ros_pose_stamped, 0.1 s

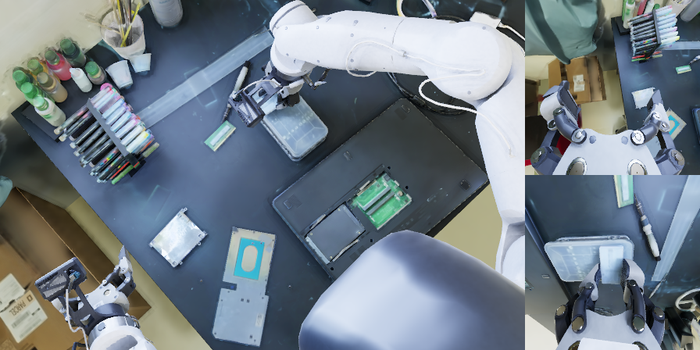R 509 -236 78, 2 21 -98, 100 -9 1, 35. L 457 241 217, 80 -12 -59, -14 -99 1, 121. Camera 221 56 1264, 15 -14 -98, -67 -74 0
right_pose: {position: {x: 0.5092, y: -0.2364, z: 0.0775}, orientation: {x: -0.734, y: -0.671, z: -0.082, w: 0.071}}
right_gripper: {position: 0.0350}
left_pose: {position: {x: 0.4575, y: 0.2407, z: 0.2167}, orientation: {x: 0.891, y: -0.062, z: 0.449, w: 0.035}}
left_gripper: {position: 0.1206}

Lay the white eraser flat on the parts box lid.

right_pose: {position: {x: 0.5087, y: -0.2424, z: 0.0620}, orientation: {x: -0.736, y: -0.669, z: -0.077, w: 0.069}}
right_gripper: {position: 0.0265}
